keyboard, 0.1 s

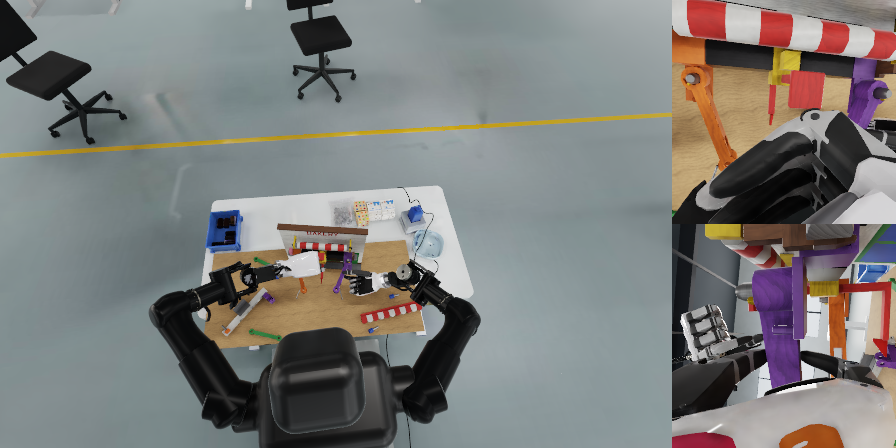R 25 1099 396, -94 -20 27, -18 98 9, 24, tips -25 122 188, -26 167 195, -32 130 140, -50 131 137, -69 135 136. L -75 1041 392, 23 93 27, 97 -24 -2, 22, tips 25 125 189, 26 169 194, 33 132 138, 50 134 137, 68 137 134. Camera 1314, 0 87 49, 100 0 0

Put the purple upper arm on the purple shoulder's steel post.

L> a9 f8 s10 k2 q4 l1 z5
